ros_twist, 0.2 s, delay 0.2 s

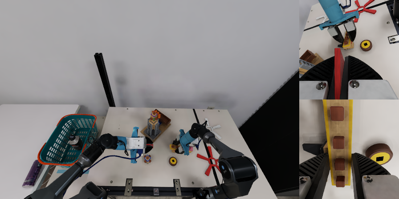R 257 -166 47, -1 32 -95, -100 -1 0, 32. L 191 17 227, 21 -80 -56, -93 1 -37, 6. Camera -87 36 853, 70 -2 -71, 1 -100 3

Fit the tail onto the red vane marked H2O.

right_twist: {linear: {x: -0.002, y: 0.000, z: 0.091}, angular: {x: 0.00, y: 0.00, z: 0.00}}
right_gripper: {position: 0.000}
left_twist: {linear: {x: 0.035, y: 0.012, z: 0.015}, angular: {x: 0.22, y: -0.56, z: 0.11}}
left_gripper: {position: 0.000}
